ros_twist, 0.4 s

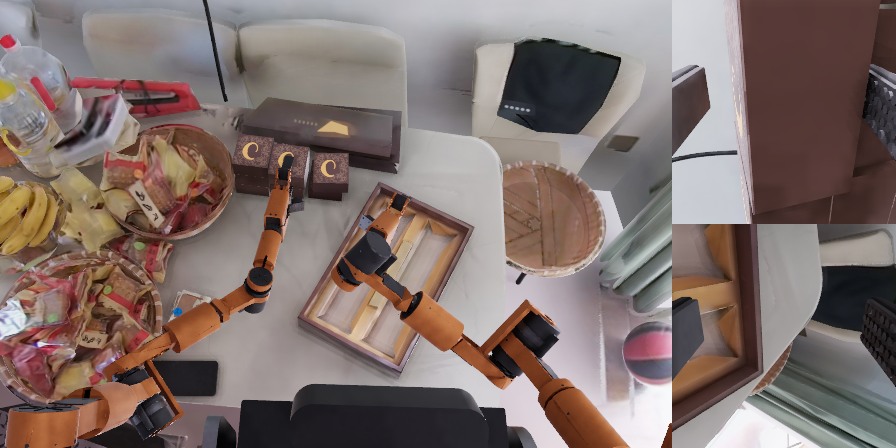R 576 -92 201, 70 -36 -62, 55 -29 79, 73. L 724 153 118, 95 -11 -28, -28 3 -96, 69. Camera -38 48 1364, 45 0 -89, 2 -100 2

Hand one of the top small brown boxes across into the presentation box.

right_twist: {linear: {x: 0.000, y: 0.000, z: 0.000}, angular: {x: 0.00, y: 0.00, z: 0.00}}
right_gripper: {position: 0.073}
left_twist: {linear: {x: 0.002, y: -0.005, z: 0.029}, angular: {x: -0.02, y: -0.01, z: 0.00}}
left_gripper: {position: 0.061}
